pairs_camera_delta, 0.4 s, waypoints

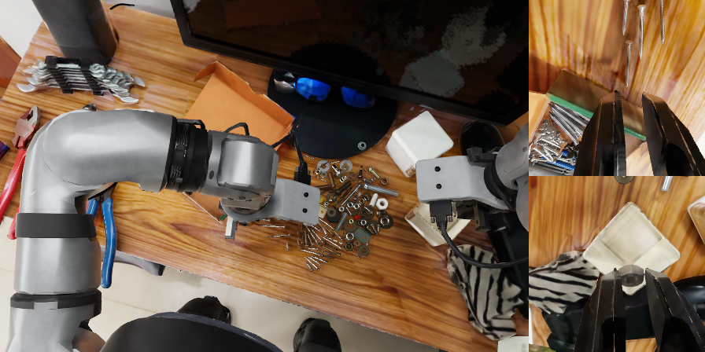R 250 38 591, -7 33 94, 4 -94 33, 17. L -24 52 646, -2 29 96, -11 95 -29, 14. Camera 669, 0 -28 -96

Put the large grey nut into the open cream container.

R: position x=+0 y=-8 z=+1 rotation rx=+2.2 ry=+0.2 rz=+0.3 grip=-17 | L: position x=+4 y=-1 z=+3 rotation rx=+0.5 ry=+0.7 rz=+0.5 grip=-1
